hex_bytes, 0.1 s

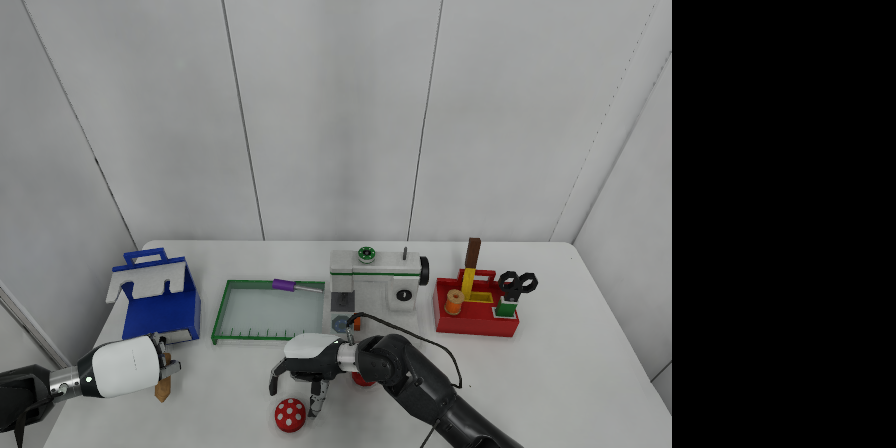R -89 782 356, -38 64 -66, -86 1 51, 75, tips -63 104 176, -56 202 165, -41 122 106, -59 127 97, -85 124 93. L -338 735 406, 5 79 61, 98 -15 11, 26, tips -6 129 185, -6 175 180, 5 124 115, 24 130 113, 45 130 116. Camera 828, -1 67 74, 100 1 0

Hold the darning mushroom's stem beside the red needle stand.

82D80D7D37E08B58027938068327FF8037D08098008008008008008008008008007FB8A17D479F855860FFC800800800800800800800800800800800800800800800
